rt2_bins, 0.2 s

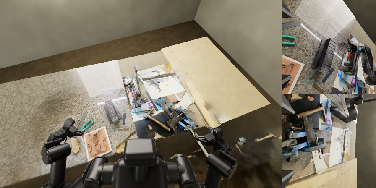R 254 -435 264, 76 31 -57, 37 -93 0, 107. L 305 448 264, 62 -30 -73, -61 -77 -19, 107. Camera 54 -15 1181, 48 1 -88, -1 -100 -1

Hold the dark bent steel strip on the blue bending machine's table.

0 128 128 128 128 128 128 0 150 120 124 141 135 104 0
